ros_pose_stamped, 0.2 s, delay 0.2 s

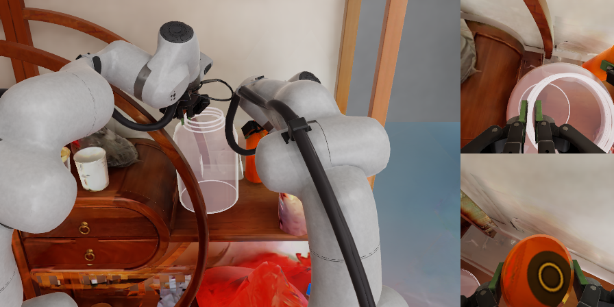R 747 -179 178, 62 33 -71, 47 -88 0, 76. L 588 27 299, 57 4 -82, 18 -98 8, 8. Camera -520 -84 802, 88 -1 -48, -1 -100 0
right_pose: {position: {x: 0.7475, y: -0.1792, z: 0.1781}, orientation: {x: -0.897, y: -0.225, z: -0.370, w: 0.094}}
right_gripper: {position: 0.0756}
left_pose: {position: {x: 0.5879, y: 0.0273, z: 0.2993}, orientation: {x: 0.950, y: 0.096, z: 0.296, w: 0.011}}
left_gripper: {position: 0.0079}

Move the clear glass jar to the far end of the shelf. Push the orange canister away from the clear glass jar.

right_pose: {position: {x: 0.7559, y: -0.1783, z: 0.1668}, orientation: {x: -0.896, y: -0.224, z: -0.371, w: 0.096}}
right_gripper: {position: 0.0495}
left_pose: {position: {x: 0.5890, y: 0.0264, z: 0.3100}, orientation: {x: 0.948, y: 0.095, z: 0.303, w: 0.013}}
left_gripper: {position: 0.0000}
